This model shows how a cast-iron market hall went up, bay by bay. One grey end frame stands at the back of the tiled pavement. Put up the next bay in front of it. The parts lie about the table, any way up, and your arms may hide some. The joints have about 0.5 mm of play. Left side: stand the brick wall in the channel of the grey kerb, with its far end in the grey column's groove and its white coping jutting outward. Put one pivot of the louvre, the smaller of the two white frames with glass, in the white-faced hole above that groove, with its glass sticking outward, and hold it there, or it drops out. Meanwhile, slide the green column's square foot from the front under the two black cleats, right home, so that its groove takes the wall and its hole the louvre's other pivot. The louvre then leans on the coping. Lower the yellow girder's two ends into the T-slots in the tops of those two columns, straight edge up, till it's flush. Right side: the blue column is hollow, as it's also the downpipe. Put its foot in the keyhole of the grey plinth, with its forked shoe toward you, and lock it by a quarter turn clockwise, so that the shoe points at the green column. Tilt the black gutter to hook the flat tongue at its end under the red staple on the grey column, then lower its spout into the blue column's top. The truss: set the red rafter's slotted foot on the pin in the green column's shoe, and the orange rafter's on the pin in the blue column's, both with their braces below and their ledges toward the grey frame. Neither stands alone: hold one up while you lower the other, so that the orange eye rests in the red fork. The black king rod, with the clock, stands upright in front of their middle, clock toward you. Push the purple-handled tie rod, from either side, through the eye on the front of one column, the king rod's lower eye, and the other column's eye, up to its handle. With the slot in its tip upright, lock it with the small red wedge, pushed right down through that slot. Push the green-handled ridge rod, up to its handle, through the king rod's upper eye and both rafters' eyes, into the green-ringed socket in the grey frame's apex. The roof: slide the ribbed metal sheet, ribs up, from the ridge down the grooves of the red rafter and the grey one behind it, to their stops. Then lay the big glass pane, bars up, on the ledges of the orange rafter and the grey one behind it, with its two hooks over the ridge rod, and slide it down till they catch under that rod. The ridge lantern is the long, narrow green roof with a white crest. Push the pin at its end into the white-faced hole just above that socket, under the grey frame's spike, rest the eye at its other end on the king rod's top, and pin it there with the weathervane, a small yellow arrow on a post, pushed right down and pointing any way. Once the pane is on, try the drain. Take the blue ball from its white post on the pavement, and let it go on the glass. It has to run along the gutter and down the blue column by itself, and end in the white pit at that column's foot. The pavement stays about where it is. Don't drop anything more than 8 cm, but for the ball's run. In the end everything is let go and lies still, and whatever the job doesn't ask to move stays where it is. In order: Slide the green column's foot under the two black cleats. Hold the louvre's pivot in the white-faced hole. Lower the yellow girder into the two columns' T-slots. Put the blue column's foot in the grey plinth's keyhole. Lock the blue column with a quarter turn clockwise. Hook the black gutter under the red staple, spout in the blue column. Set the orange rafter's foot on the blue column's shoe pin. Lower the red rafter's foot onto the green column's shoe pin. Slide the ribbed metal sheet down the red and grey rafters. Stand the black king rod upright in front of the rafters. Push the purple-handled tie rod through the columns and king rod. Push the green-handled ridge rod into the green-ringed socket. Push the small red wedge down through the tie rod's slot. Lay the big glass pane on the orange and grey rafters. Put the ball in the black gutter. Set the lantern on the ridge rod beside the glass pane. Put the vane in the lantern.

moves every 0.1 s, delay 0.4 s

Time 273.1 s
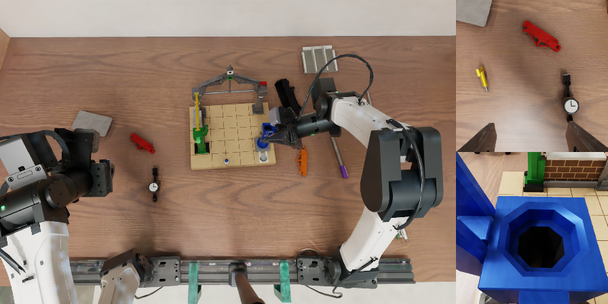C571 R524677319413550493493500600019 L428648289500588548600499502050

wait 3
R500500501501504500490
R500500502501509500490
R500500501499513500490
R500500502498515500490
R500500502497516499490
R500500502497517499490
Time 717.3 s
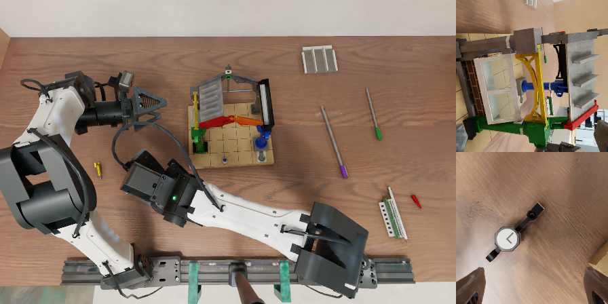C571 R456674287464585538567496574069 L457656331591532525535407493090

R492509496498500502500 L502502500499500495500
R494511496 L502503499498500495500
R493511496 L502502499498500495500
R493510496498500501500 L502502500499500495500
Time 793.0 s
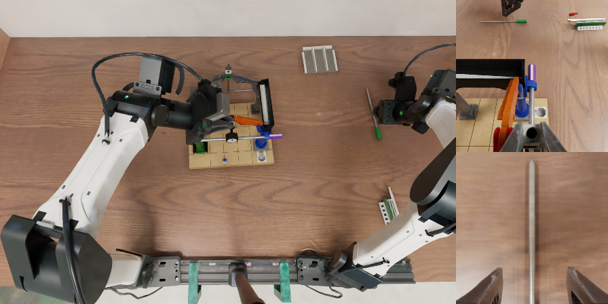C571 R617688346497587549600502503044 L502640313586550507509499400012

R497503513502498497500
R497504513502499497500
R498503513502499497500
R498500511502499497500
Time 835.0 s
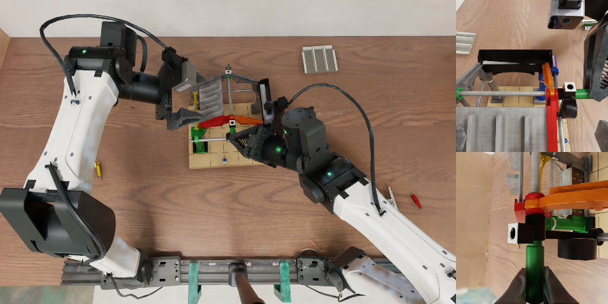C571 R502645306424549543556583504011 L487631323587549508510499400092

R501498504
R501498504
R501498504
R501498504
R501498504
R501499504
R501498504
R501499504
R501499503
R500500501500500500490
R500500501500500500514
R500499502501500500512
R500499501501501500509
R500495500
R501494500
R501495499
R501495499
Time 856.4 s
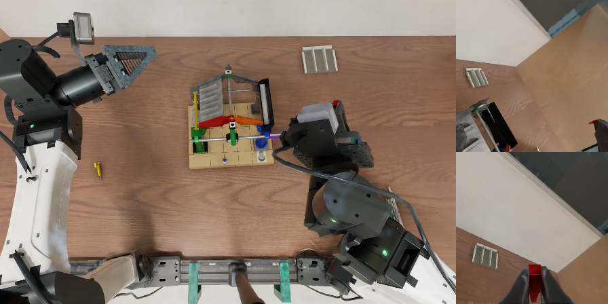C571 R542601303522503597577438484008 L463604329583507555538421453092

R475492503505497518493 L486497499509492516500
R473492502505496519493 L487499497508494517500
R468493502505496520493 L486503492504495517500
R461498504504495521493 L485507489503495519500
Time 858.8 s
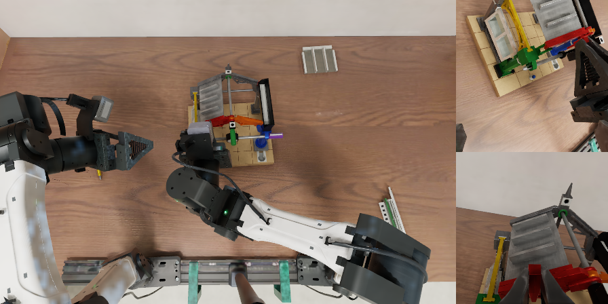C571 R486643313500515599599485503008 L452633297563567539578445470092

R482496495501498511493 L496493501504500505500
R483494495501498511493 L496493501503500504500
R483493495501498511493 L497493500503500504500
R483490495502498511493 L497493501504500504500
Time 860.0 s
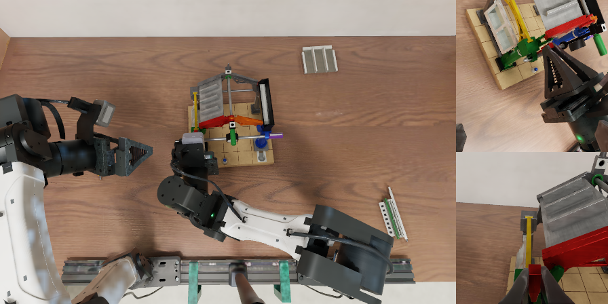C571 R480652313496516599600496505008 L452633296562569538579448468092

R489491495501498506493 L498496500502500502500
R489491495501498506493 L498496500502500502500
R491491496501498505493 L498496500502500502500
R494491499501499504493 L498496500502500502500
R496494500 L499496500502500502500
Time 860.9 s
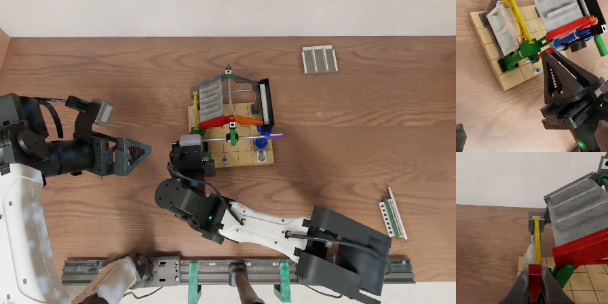C571 R478651311494516599600499506008 L451632296560569539580449467092

R498495500
R498495500
R498495500
R498495500
R498496500
R499497500
R499498499
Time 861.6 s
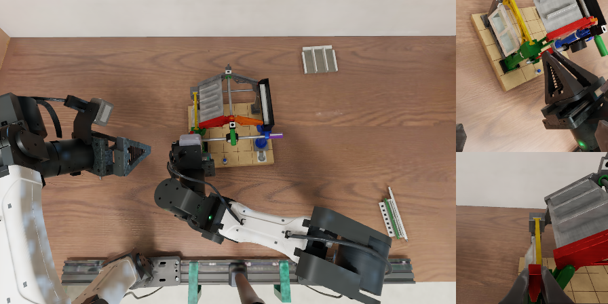C571 R478651311494515599600500506008 L451631296560570540580450467092

hold
hold
hold
hold
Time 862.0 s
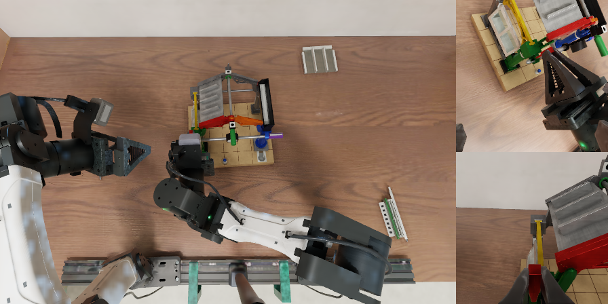C571 R477650311493515599600501506008 L451631296560570540580450467092

R499502501
R498505501
R498507501
R499509501
R500507501
R500507500
R500508500
R500509500
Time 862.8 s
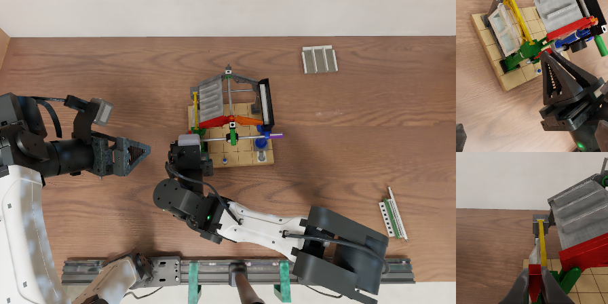C571 R476651311493515599600502506008 L451631296560570540580450467092

R501509500498500499493
R501509500
R501509500
R501507500
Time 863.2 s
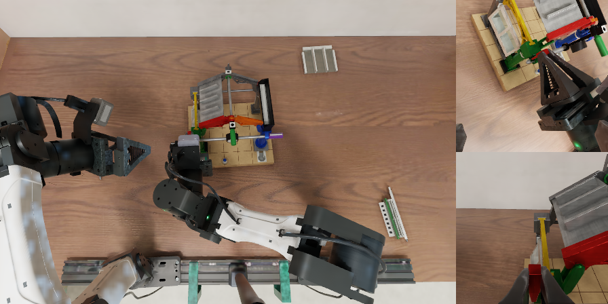C571 R476652312493514599600502506008 L451631296560570540580450467092

R501507500
R501506500
R501506500499500497493
R501506500499500497493
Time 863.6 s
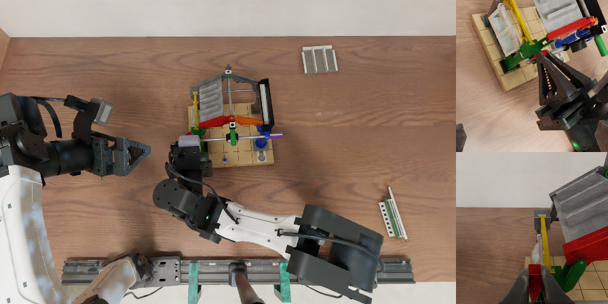C571 R476653312493515599600504506008 L451631296560570540580450467092

R501506500499500497493
R501506500499500497493
R501506500499500497493
R501505500
R501504500
R501504500
R501503500
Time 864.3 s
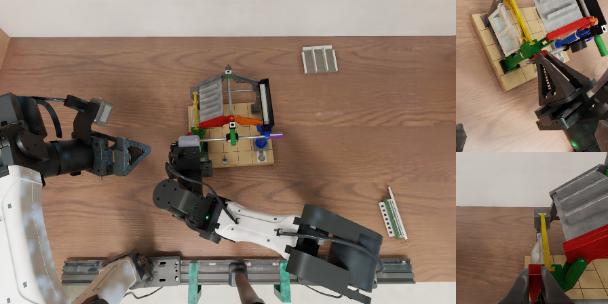C571 R476654312493516599600503506008 L451631296560570540580450467092

R501503500
R501503500
R501503500
R501503500
R501503500
R501503500
R501503500
R501504500
R502504500
R502505500499501498493
R503505500499501497493
R503505500
R504506500
R504506500
R504506500
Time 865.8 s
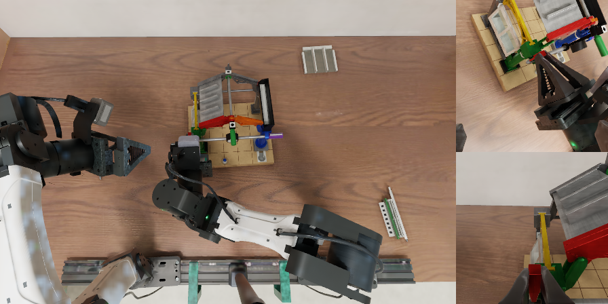C571 R476654312494516598600502506008 L451631296560570540580450467092

R504506500
R504506500
R504506500
R504506500
R503505500
R503505500
R503505500
R503505500
R503505500
R503505500
R503505500
R503505500
R503505500
R503505499
R503504499
R503504499500501498493
R503503498
R504503498
R504503498500502498493
R504503498
R503503498
R502502498
R499495498
R499492498502500503493
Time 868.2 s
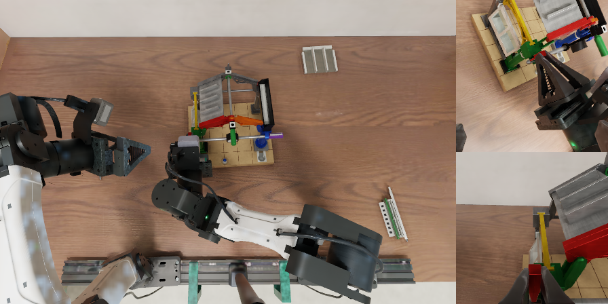C571 R476654311495516599600501505008 L451631296560570540580450467092

R499492498502500503493
R499492498
R499492498
R499492498
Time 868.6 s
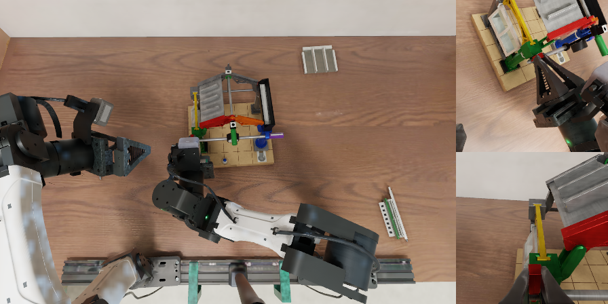C571 R477657311496517598600497505008 L451631296560570540580450467092

R499492498
R499492498
R499492498
R499492499
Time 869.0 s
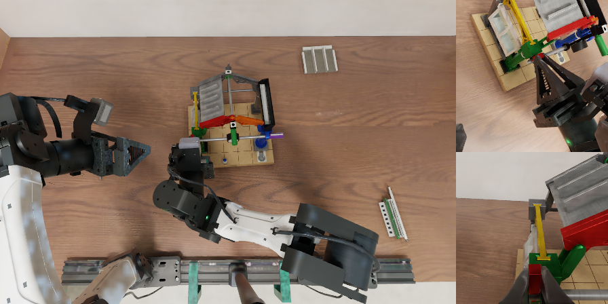C571 R477657311496517598600498505008 L451631296560570540580450467092

R499493499
R499492499
R498495499
R497498499500499502493
R496500500
R496502500
R495504500
R495504500499499502493
R495504500
R496502500
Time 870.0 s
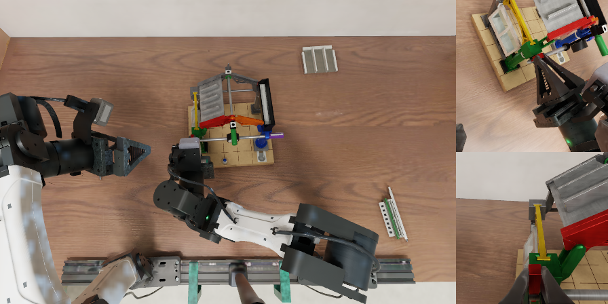C571 R477657311495517598600498505008 L451631296560570540580450467092

R496501500
R496500500
R496500500
R496500500
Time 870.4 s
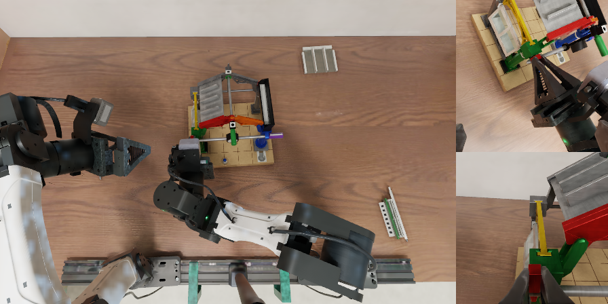C571 R477659311496517598600497505008 L451631296560570540580450467092

R496500500
R496500500
R496500500
R496500500
R496500500
R496500500
R496500500
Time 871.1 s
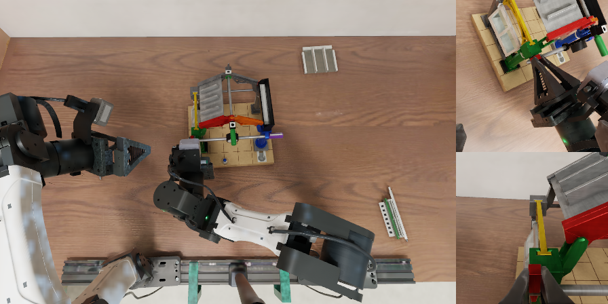C571 R477659311496517598600499505008 L451631296560570540580450467092

R496500500
R496500500
R497500500
R498499500
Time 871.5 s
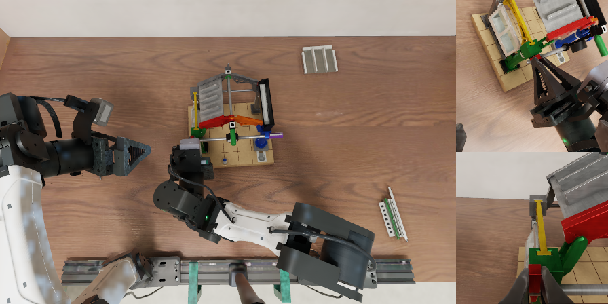C571 R477659311496517598600500504008 L451631296560570540580450467092

R498499500
R498500500
R498499500
R498499500
hold
R498499500
R498499500
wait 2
R498499500500499500514
R499499500500499500510
R499499500500499500507
R502498502
R503498502
R503498502
R502498502
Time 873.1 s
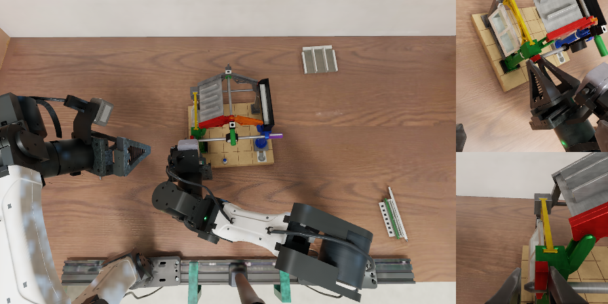C571 R476659311494518598600499506018 L451631296560570540580450467092

R503498502
R503498502
R503498502
R503498502
R503498502
R503498502
R503499502
R502498501
R502499501
R502499501
R502499501
R502498501
R503498497
R504497492
R505495482
R505493473500502500500
R510480476501503501540
R517460487504506506540
R528437505506509508523
R534427515507510506505
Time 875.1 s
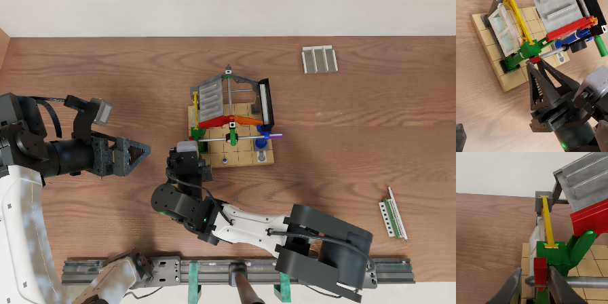C571 R475662307493520598599494509018 L451631296560570540580450467092

R538422519507510504500
R542420522507511503500
R531438515506509503500
R532438512507508503500
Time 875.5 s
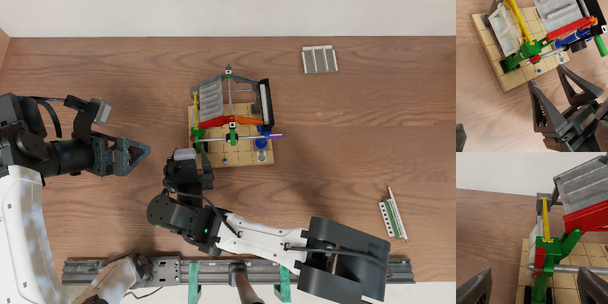C571 R477651304493519598600496508061 L451631296560570540580450467092

R537438511506508500500
R548428511507509500500
R538438508506507503500
R539439505506507502500
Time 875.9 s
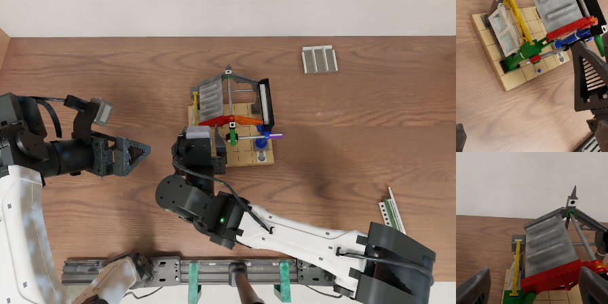C571 R485634309498516599600497503061 L451631296560570540580450467092

R543442504505507500500
R552435503506507500500
R554431504507507502500
R553436506507507501500
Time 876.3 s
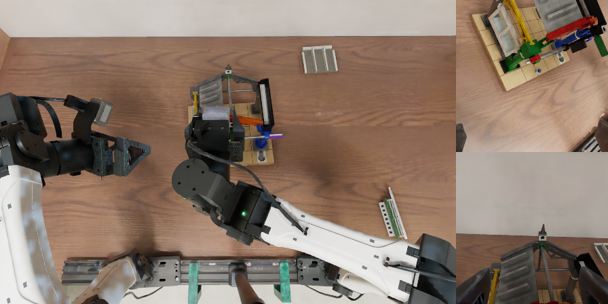C571 R495619312503512599600495498061 L451631296560570540580450467092

R541458519504507498500
R530477531501507496500
R520489535500505496500
R516497537499504496500
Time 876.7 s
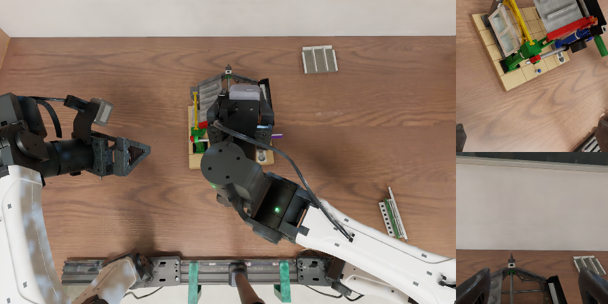C571 R509602315510507599599494491061 L451631296560570540580450467092

R516498538499504496500
R519495539500504498500
R515491527
R517492527501502500500
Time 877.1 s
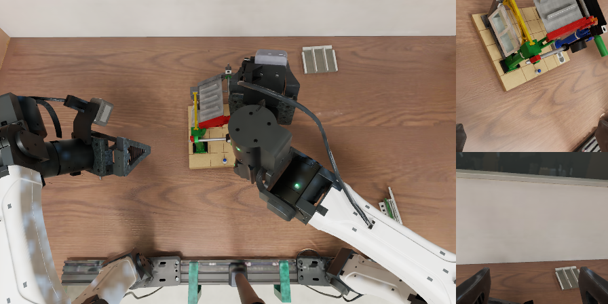C571 R517601326517508598598489484061 L451631296560570540580450467092

R519491529501503500500
R524494536501504499500
R518493526502503500500
R520494525502503499500
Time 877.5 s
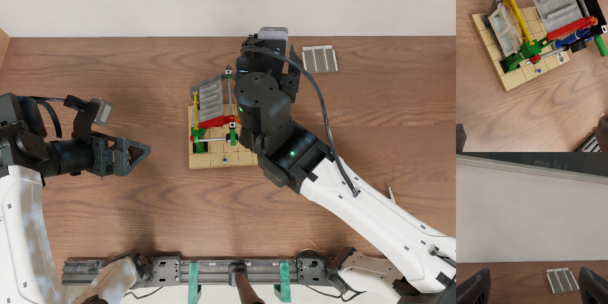C571 R520604337520510597597484482061 L451631296560570540580450467092

R523492527502503500500
R530494533501504499500
R523493524501503500500
R523494523502503500500
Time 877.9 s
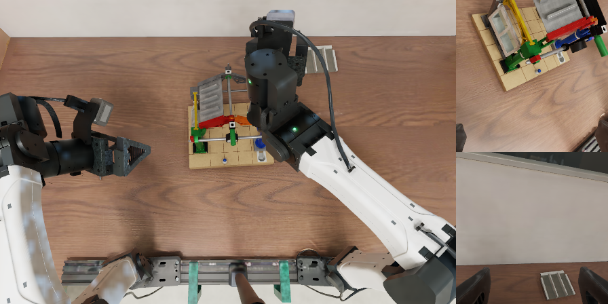C571 R525607347523512597596481480061 L451631296560570540580450467092

R525493525502503500500
R533496530502504499500
R526494522502503499500
R526494520502503499500
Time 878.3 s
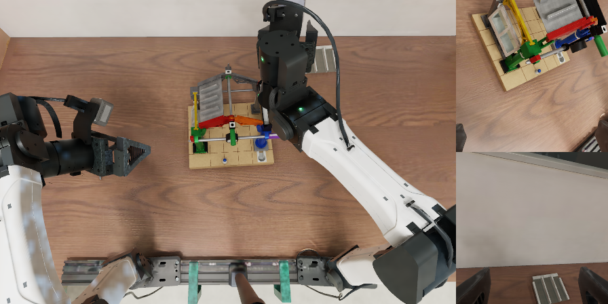C571 R532610356526514596595479478061 L451631296560570540580450467092

R528493522502503499500
R536495527502504499500
R529495520502503500500
R528495518502503500500
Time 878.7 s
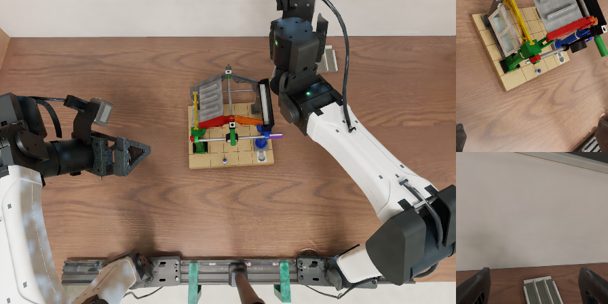C571 R540614364529516594594476476061 L451631296560570540580450467092

R530494519502503500500
R538495523502504499500
R532494517503503499500
R531495516503503499500
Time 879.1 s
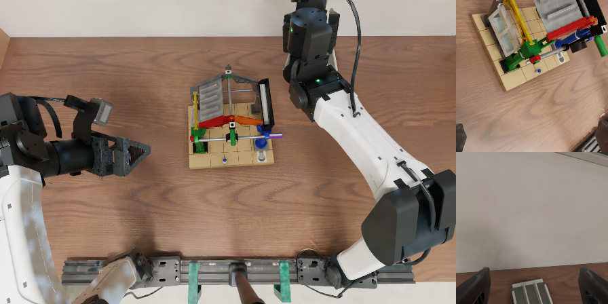C571 R549618372531518593593474474061 L451631296560570540580450467092

R532495517502503499500
R540498520502504499500
R533496514502503499500
R530500514501502499500
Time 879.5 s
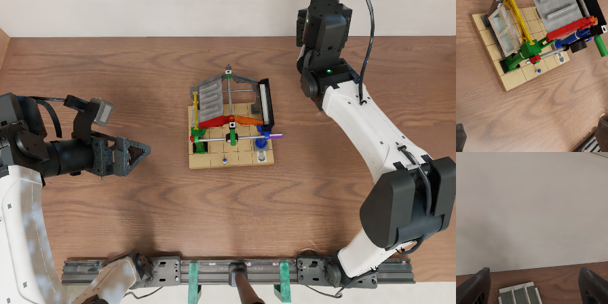C571 R558621378534519592592473472061 L451631296560570540580450467092

R529502515500500500500
R532506517499500500500
R527516516495498501500
R517523516492496502500
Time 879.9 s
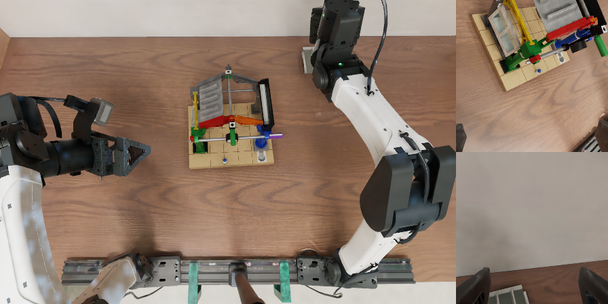C571 R567625383536521591591471470061 L451631296560570540580450467092

R509525515491494503500
R507526514491493505500
R508527512491493506500
R509526511492494506500
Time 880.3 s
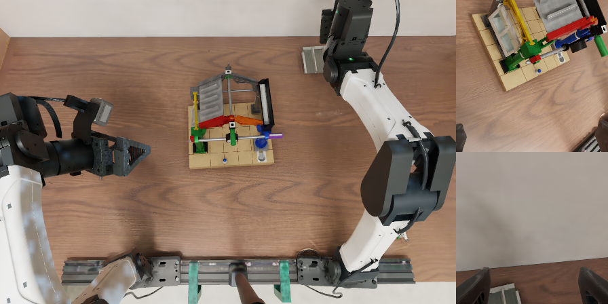C571 R575634388534529589592470475061 L451631296560570540580450467092

R508528509491494507500
R507530507491494509500
R507526506492495509500
R508527504491496510500
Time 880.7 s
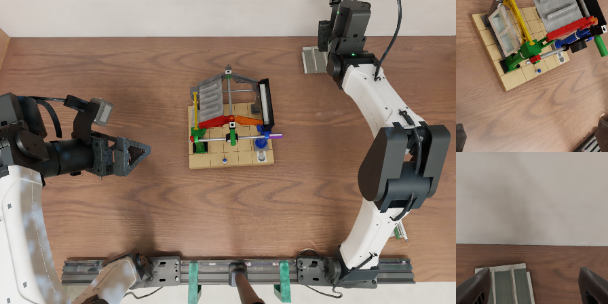C571 R576648392525544586595471487061 L451631296560570540580450467092

R507528503491496511500
R507524503493497511500
R507521501493497511500
R506517500494498510500
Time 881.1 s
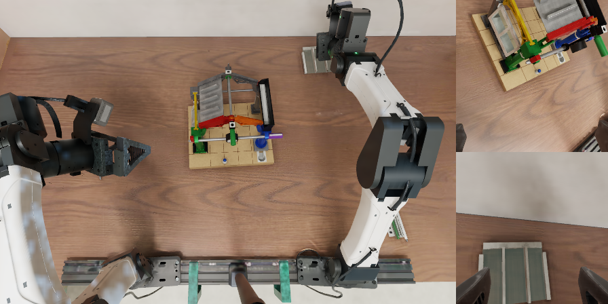C571 R576662392515559579597478498061 L451631296560570540580450467092

R506511501496499509500
R506508502497500507500
R507505502498500506500
R507500503499501505500
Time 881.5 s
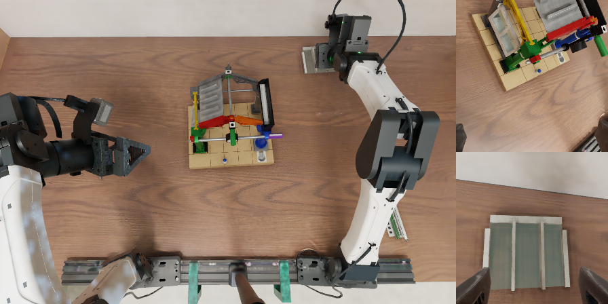C571 R577674390505570571599488506061 L451631296560570540580450467092

R508499502500501504500
R508498502500502504500
R509500501499502504500
R509502501499502504500
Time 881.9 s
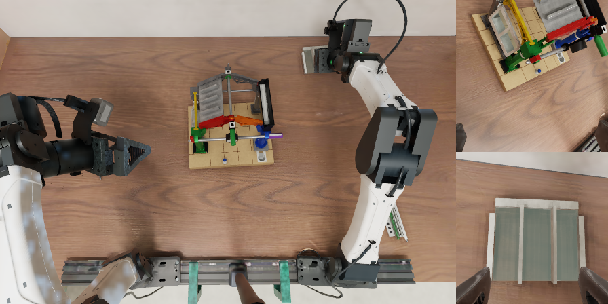C571 R576679389498574567599494509061 L451631296560570540580450467092

R510502502499502503500
R509499502500503503500
R509495503501503502500
R509493504501503501500
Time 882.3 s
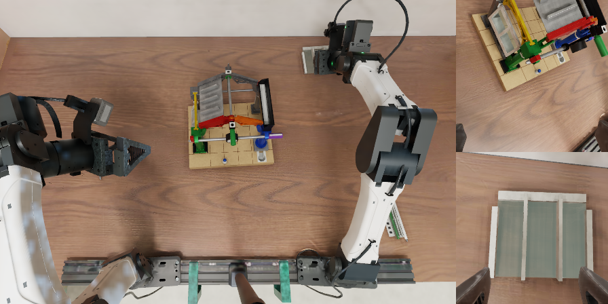C571 R576681389495576565599498510061 L451631296560570540580450467092

R509492504501503501500
R510492504502503501500
R510493503502503501500
R510493503502503500500
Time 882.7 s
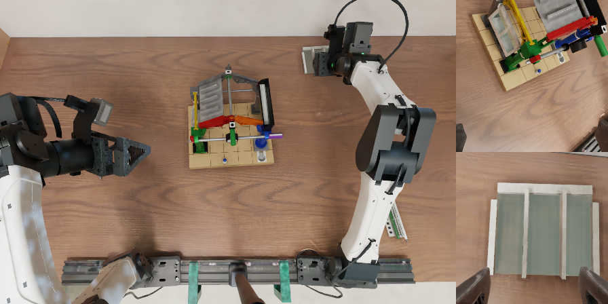C571 R576683388493577564599500511061 L451631296560570540580450467092

R510493503502503500500
R510493503502503500500
R510493503502503500500
R510493503502503500500
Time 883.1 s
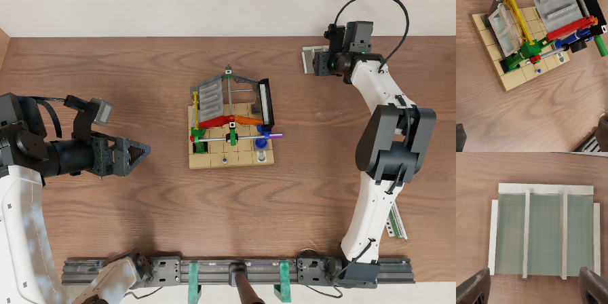C571 R576683389493577563599500511061 L451631296560570540580450467092

R510493503502503500500
R508493503502503500500
R506493503
R503493503
R502494503
R502494503
R502494503
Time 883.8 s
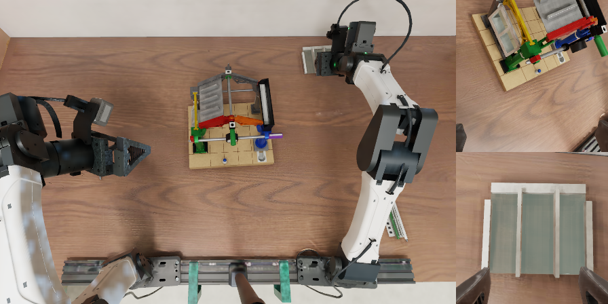C571 R578683388494577564600501509061 L451631296560570540580450467092

R502494503
R502494503
R502494503
R502494503
R502494503
R502495502
R502495502
R502495502
R502496502
R502496502
R502496502
R502496502
R502496502
R502496502
R502496502
R501497501
R501498501
R501498500
hold
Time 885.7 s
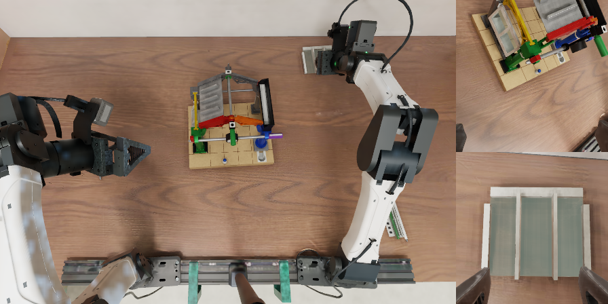C571 R578682389494576564600501509061 L451631296560570540580450467092

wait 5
R499502504
R498506507
R497513513
R496523515
R495528513497499500500
R495524507496499500500
R495519505497499500500
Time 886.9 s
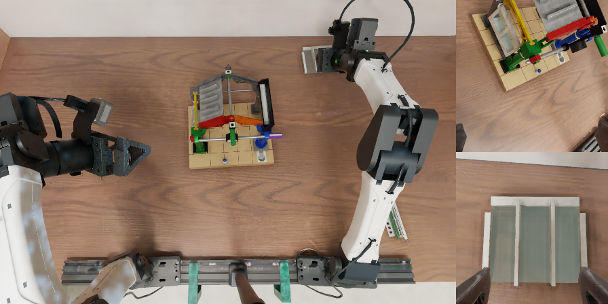C571 R578680392494574567600500508061 L451631296560570540580450467092

R495515505
R495516505
R494519504497500499500
R494520503496500500500
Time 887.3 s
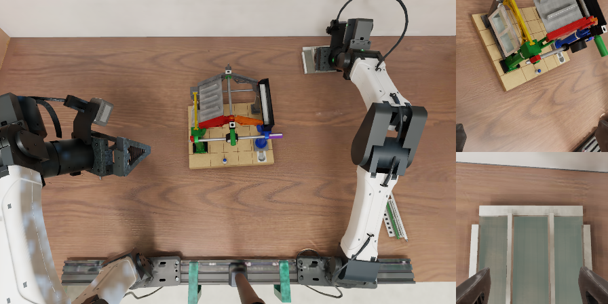C571 R579685396494575566600500508061 L451631296560570540580450467092

R495518500496500500500
R495517500496499500500
R494516501497499500500
R494515501497499500500
